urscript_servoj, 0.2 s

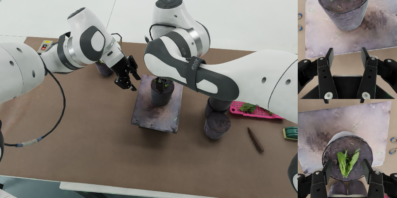R joints 27 16 14 -92 -4 107 -37, 496 2 205, 1 0 -100, 98 -19 1, 56. L joints -22 3 -2 -117 -35 121 99, 513 113 170, -9 -49 -87, -98 19 0, 55. Camera -10 5 864, 54 6 -84, 9 -100 -1
servoj([0.4720, 0.2709, 0.2357, -1.5976, -0.0757, 1.8755, -0.6472]) # right
rq_move(93) # right
servoj([-0.3868, 0.0552, -0.0373, -2.0350, -0.6173, 2.1085, 1.7269]) # left
rq_move(95) # left

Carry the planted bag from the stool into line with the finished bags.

servoj([0.4522, 0.2307, 0.2363, -1.6138, -0.0355, 1.8834, -0.6790]) # right
rq_move(92) # right
servoj([-0.3911, 0.0587, -0.0397, -2.0360, -0.6186, 2.1153, 1.7240]) # left
rq_move(93) # left
